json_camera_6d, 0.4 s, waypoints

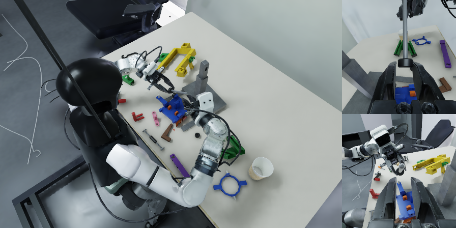R 53 -50 727, -51 -66 55, 86 -35 37, 18. L -5 -94 801, 78 61 -17, -63 76 -16, 21. Camera 824, 0 -52 -85
{"right": {"position": [0.053, -0.050, 0.727], "rotation": [0.049, -0.664, -0.746, 0.859, -0.353, 0.370], "gripper": 0.018}, "left": {"position": [-0.005, -0.094, 0.801], "rotation": [-0.030, -0.227, -0.973, -0.629, 0.761, -0.158], "gripper": 0.021}}

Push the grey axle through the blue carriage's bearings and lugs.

{"right": {"position": [0.045, 0.028, 0.795], "rotation": [-0.031, -0.672, -0.740, 0.993, -0.106, 0.054], "gripper": 0.018}, "left": {"position": [-0.056, -0.127, 0.914], "rotation": [0.301, -0.064, -0.951, -0.565, 0.792, -0.232], "gripper": 0.000}}
